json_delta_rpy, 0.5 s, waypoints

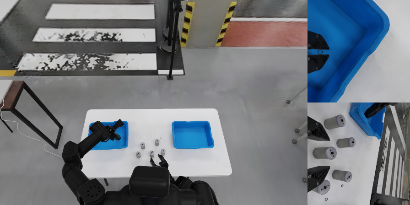R 345 -38 105, 81 36 -46, 41 -91 1, 51. L 531 253 48, 23 -25 -94, -76 -65 -1, 12. Camera -91 -1 1458, 56 -2 -83, -1 -100 1

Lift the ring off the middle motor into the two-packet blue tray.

{"right": {"position": {"x": -4.0, "y": -0.3, "z": 1.0}, "rotation": {"roll": 0.0, "pitch": 0.4, "yaw": 0.0}, "grip": 0.49}, "left": {"position": {"x": 0.2, "y": -1.1, "z": -17.0}, "rotation": {"roll": -0.2, "pitch": 0.0, "yaw": -0.1}, "grip": 0.05}}
